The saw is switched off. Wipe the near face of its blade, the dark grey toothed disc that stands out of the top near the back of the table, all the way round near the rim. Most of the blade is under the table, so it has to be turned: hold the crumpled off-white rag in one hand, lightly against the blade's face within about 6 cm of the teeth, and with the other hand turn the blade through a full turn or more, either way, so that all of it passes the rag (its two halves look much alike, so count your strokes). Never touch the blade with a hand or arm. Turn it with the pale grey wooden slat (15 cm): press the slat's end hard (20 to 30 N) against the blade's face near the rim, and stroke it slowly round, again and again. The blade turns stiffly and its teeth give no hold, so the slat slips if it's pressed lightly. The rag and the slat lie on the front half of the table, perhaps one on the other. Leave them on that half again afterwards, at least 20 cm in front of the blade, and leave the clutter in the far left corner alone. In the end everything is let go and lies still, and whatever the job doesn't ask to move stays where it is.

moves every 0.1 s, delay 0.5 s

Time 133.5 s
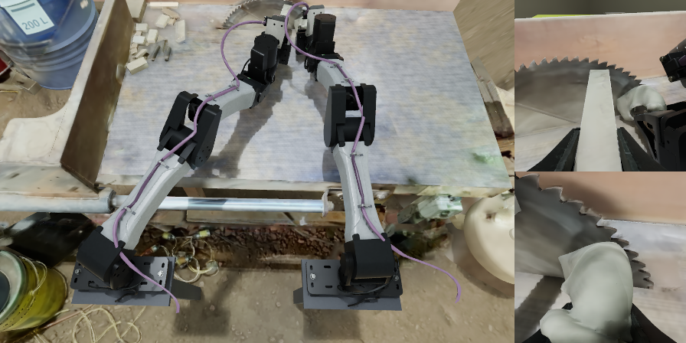C565 R540675455487536592599500513033 L513664437523509597597504477023

L492464482510500495490
L494472484507500496490
L497474486506500497490
L499473488506500497490
L500473488506501497490
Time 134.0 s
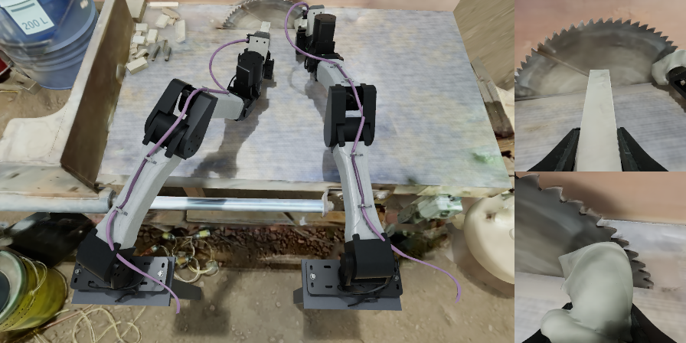C565 R540675455487536592599500513033 L501666429517508598598504482023

L501473488505501498490
L500474489505501498490
L500474489504501498490
L503475491504501498490
L506476493503501499490
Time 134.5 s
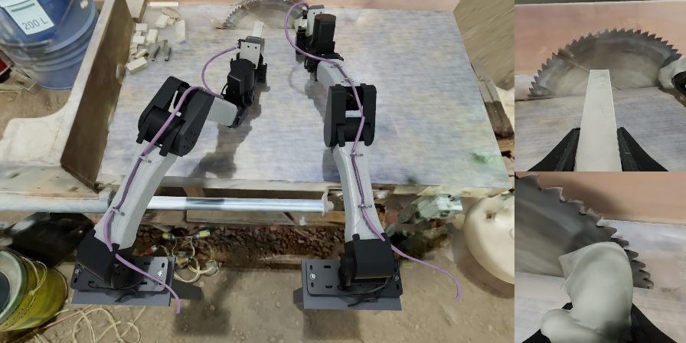C565 R540675455487536592599500513033 L497666425516505599599502484023

L508476494503501499490
L508477494503501499490
L508477494503501499490
L508478494503501499490
L508479495502501499490
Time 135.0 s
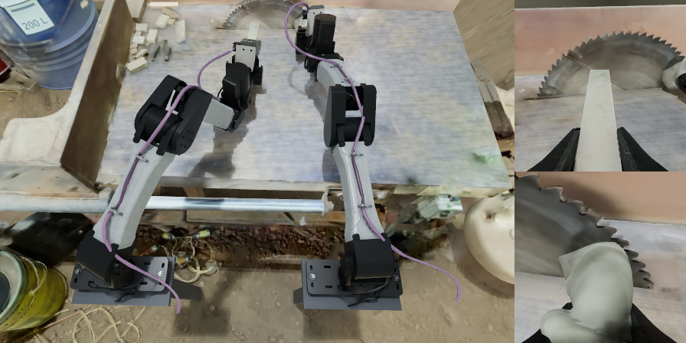C565 R540675455487536592599500513033 L494665424515503599599502485023

L506486496
L505496497
L503505497
L501510498
L499509500
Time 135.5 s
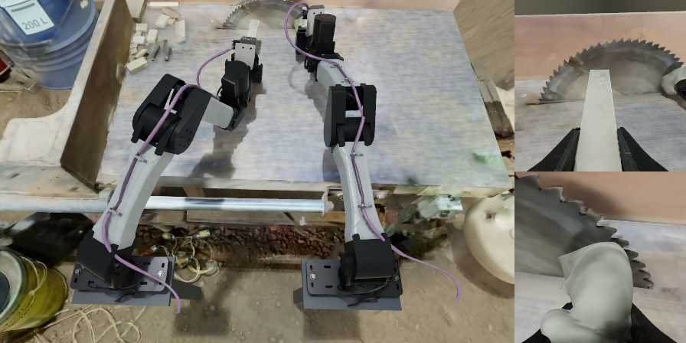C565 R540675455487536592599500513033 L494660423515501599599502485023

L499507501
L499506501
L499506501
L500506501
L500506500
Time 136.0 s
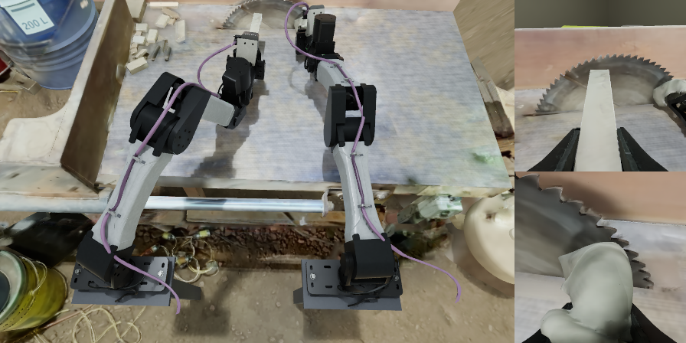C565 R540675455487536592599500513033 L496657422517499599599501483023

L500505500
L500504500
L500504500
L500503500
L499503500
L500503500
L500503500
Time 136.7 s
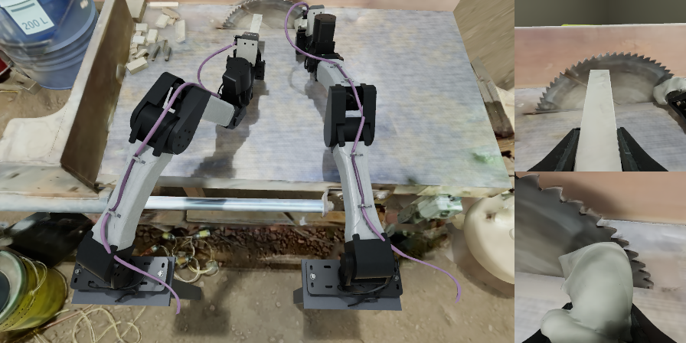C565 R540675455487536592599500513033 L496658422517500599599501483023

L500503500
L500502500
L500502500
L500503500
L500503500
L500502500
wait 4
R500496486 L500501490499503500490
R499491471 L500502480498505501490
R499483464 L499503473497506501490
R501470465505501500490 L501490471499508500490
R504469467507501500490 L506469472503509497490
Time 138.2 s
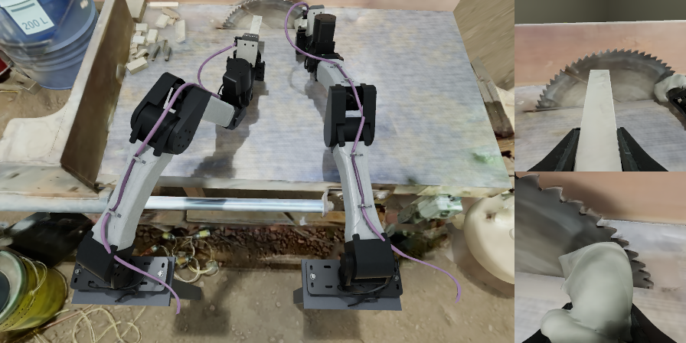C565 R540675455487536592599500513033 L496659422516501599599502484023

R505471468507501500490 L508457474506509495490
R506471468507502500490 L509457473506510495490
R507470467507502500490 L508465471504510495490
R508472467506502500490 L506472472503510496490
R509473467506502500490 L506475471502510496490
